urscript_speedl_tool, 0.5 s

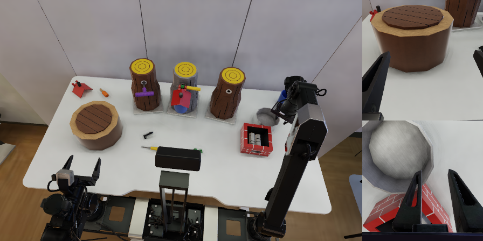R 447 776 521, 16 97 18, 75 0 -66, 31. L -323 742 314, 8 1 100, 100 -1 -8, 96. Camera 865, 2 83 55, 100 -3 0

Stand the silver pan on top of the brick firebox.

speedl(in_tool([0.004, -0.003, 0.025, 0.03, 0.02, -0.08]), a=5) # right
rq_move(174) # right
speedl(in_tool([0.000, 0.000, 0.000, 0.00, 0.00, 0.00]), a=5) # left
rq_move(0) # left
